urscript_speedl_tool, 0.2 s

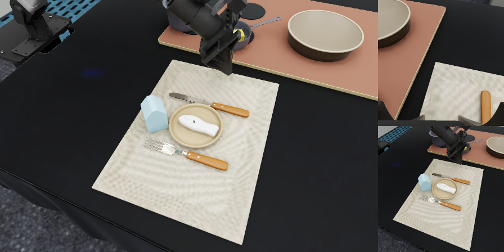R 87 398 467, 76 64 -10, -13 -1 -99, 51. Camera 468, -1 82 58, 100 2 0

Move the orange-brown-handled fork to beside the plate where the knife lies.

speedl(in_tool([-0.027, 0.142, -0.005, -0.15, 0.13, 0.10]), a=5)
rq_move(81)
